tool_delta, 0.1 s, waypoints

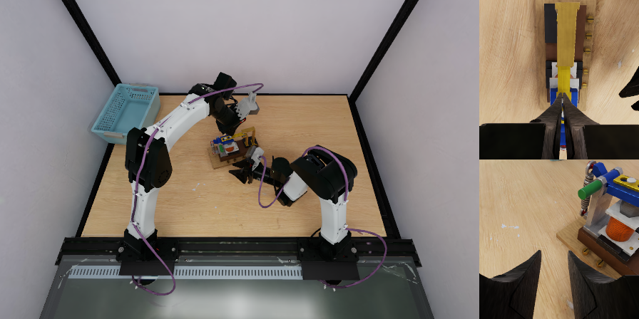R -21 765 407, -92 3 39, 39 3 92, 30. L -25 701 526, 48 86 18, 33 2 -94, 0. Camera 849, 0 86 50, 100 0 0

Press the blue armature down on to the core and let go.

R505501501500503499501 L493502508498498500500
